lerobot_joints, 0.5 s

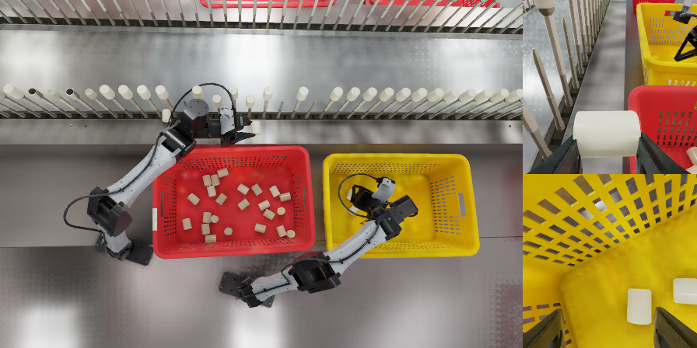R joints -40 131 121 -61 -33 -26, 454 -498 19, 57 23 -79, -4 -95 -31, 56. L joints -20 115 101 -8 42 14, 490 -70 169, 41 -87 -28, -91 -42 1, 36. Camera 202 -146 1081, 18 0 -98, 32 -95 6
{"right_j1.pos": -40.0, "right_j2.pos": 130.6, "right_j3.pos": 121.3, "right_j4.pos": -60.8, "right_j5.pos": -32.7, "right_j6.pos": -26.0, "right_grip.pos": 57, "left_j1.pos": -20.4, "left_j2.pos": 114.8, "left_j3.pos": 101.2, "left_j4.pos": -8.5, "left_j5.pos": 42.3, "left_j6.pos": 14.4, "left_grip.pos": 37}

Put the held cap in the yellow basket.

{"right_j1.pos": -39.0, "right_j2.pos": 123.0, "right_j3.pos": 123.4, "right_j4.pos": -66.9, "right_j5.pos": -47.8, "right_j6.pos": -17.0, "right_grip.pos": 58, "left_j1.pos": -20.4, "left_j2.pos": 114.8, "left_j3.pos": 101.2, "left_j4.pos": -8.5, "left_j5.pos": 42.3, "left_j6.pos": 14.4, "left_grip.pos": 32}
